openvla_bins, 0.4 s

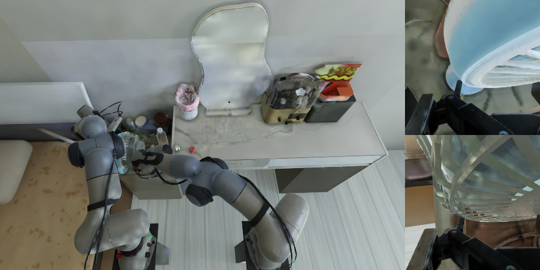R -413 159 1444, -67 22 71, 14 -90 41, 87. L -514 75 1476, 51 66 55, -16 70 -70, 87. Camera 1369, -1 -51 -86

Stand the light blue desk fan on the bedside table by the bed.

147 124 127 124 142 137 254 109 129 121 129 122 123 252
